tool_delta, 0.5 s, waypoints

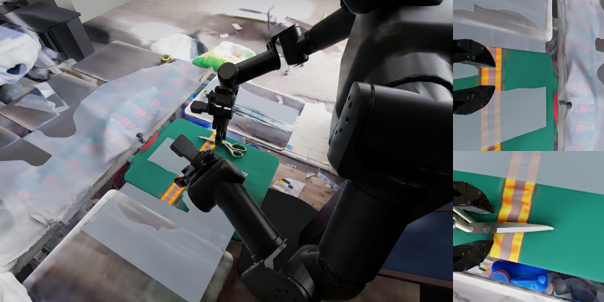R -21 787 662, -2 100 0, 28 1 96, 45. L -157 693 414, -56 76 32, 48 -1 88, 31. Camera 799, 0 79 61, 100 -1 0

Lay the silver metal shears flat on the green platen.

R495500446500500500501 L500500500500500500501
